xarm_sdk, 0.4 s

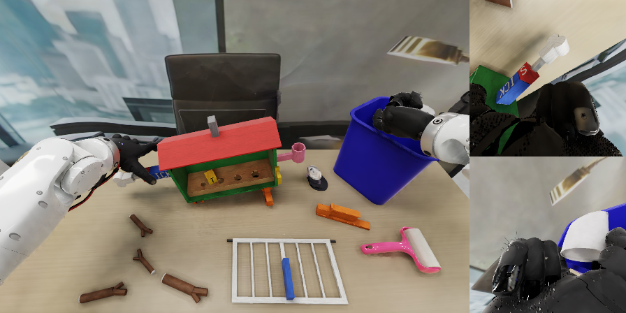R 614 -409 319, 74 -67 -10, -64 -74 21, 79, tips -61 -93 206, -47 -199 204, -21 -125 110, -6 -125 109, 8 -117 98. L 580 273 126, 3 -16 -99, 99 12 1, 94, tips -72 79 200, -53 216 201, -19 123 108, -9 124 94, 8 116 92. Camera 166 -8 612, 69 1 -72, 1 -100 0
right.set_servo_cartesian([614.2, -409.5, 319.0, 116.3, -76.5, 22.0])
right.set_gripper_position(704)
right.move_thumb(-61.1, -93.5, 206.3)
right.move_index(-46.8, -198.7, 203.7)
right.move_middle(-20.9, -124.9, 110.5)
right.move_ring(-5.8, -125.1, 109.4)
right.move_little(8.0, -117.4, 98.2)
left.set_servo_cartesian([580.0, 272.7, 126.3, 179.7, 9.4, 97.1])
left.set_gripper_position(850)
left.move_thumb(-71.7, 78.5, 199.9)
left.move_index(-52.7, 215.9, 201.0)
left.move_middle(-19.3, 123.0, 108.0)
left.move_ring(-9.0, 124.1, 93.6)
left.move_little(7.6, 115.6, 92.4)

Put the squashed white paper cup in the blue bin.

right.set_servo_cartesian([613.9, -442.2, 314.5, 116.5, -76.0, 17.7])
right.set_gripper_position(336)
right.move_thumb(-61.5, -94.0, 206.3)
right.move_index(-47.6, -199.5, 203.6)
left.set_servo_cartesian([580.2, 272.6, 126.3, 179.8, 9.4, 97.1])
left.move_thumb(-71.7, 78.5, 199.8)
